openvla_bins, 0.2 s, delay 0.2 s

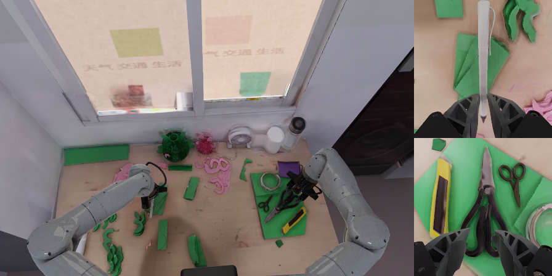R 368 247 1228, -26 66 70, -65 -66 38, 35. L -232 236 1229, 0 35 94, -100 0 0, 9. Camera 1246, 0 -50 -87

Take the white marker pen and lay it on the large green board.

118 127 125 133 124 125 117 137 127 124 128 132 126 0
